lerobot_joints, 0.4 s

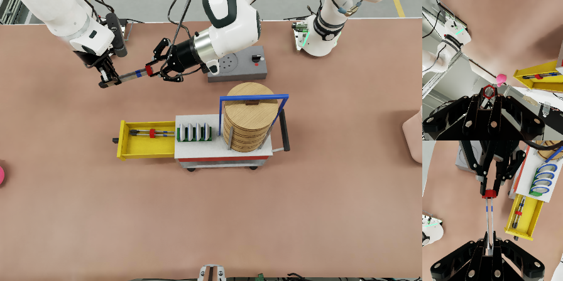R joints 1 -20 25 -132 15 115 -90, 392 -285 322, -2 7 -100, 94 34 0, 16. L joints -39 22 -26 -105 -109 164 -86, 354 -176 318, 8 -91 -41, 81 30 -51, 32. Camera 829 27 933, -35 -2 -94, 0 100 -2
{"right_j1.pos": 1.3, "right_j2.pos": -20.3, "right_j3.pos": 25.2, "right_j4.pos": -132.5, "right_j5.pos": 14.7, "right_j6.pos": 114.8, "right_j7.pos": -89.7, "right_grip.pos": 18, "left_j1.pos": -39.4, "left_j2.pos": 22.2, "left_j3.pos": -26.2, "left_j4.pos": -104.6, "left_j5.pos": -108.6, "left_j6.pos": 164.1, "left_j7.pos": -85.9, "left_grip.pos": 36}

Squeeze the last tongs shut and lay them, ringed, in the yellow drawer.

{"right_j1.pos": 1.7, "right_j2.pos": -19.8, "right_j3.pos": 26.8, "right_j4.pos": -132.0, "right_j5.pos": 15.2, "right_j6.pos": 115.1, "right_j7.pos": -88.2, "right_grip.pos": 0, "left_j1.pos": -39.3, "left_j2.pos": 22.0, "left_j3.pos": -26.2, "left_j4.pos": -104.9, "left_j5.pos": -108.6, "left_j6.pos": 164.0, "left_j7.pos": -85.8, "left_grip.pos": 0}
